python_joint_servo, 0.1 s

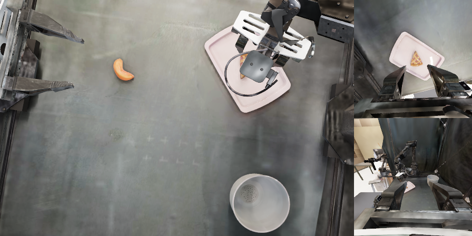R joints 0 -55 68 0 -13 0, 8 -169 313, 2 100 -1, 100 -2 0, 62. L joints -25 4 25 12 64 -104, -112 161 97, 18 -4 -98, -31 -95 -2, 62. Camera 96 10 735, -6 -1 -100, -15 99 0
right.servo_j([0.001, -0.956, 1.180, 0.007, -0.235, 0.004])
right.gripper.move(0.062)
left.servo_j([-0.444, 0.063, 0.438, 0.206, 1.121, -1.811])
left.gripper.move(0.062)

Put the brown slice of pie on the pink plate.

finish()
